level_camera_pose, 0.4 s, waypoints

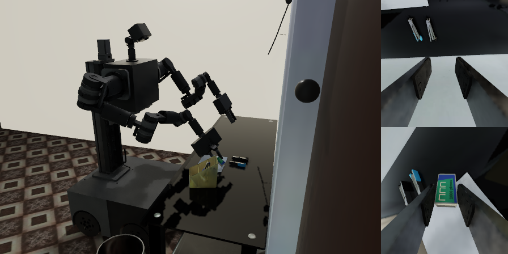R 154 710 1431, 57 82 -12, -71 41 -57, 30. L 254 545 1623, 53 82 -20, 36 0 93, 34. Camera 775, 0 34 94, 100 0 0
R539678608557582488429541443030 L564636656553582480536500593034

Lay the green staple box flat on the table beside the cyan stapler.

R547682606566574485457520412028 L563637655553583480536500593033
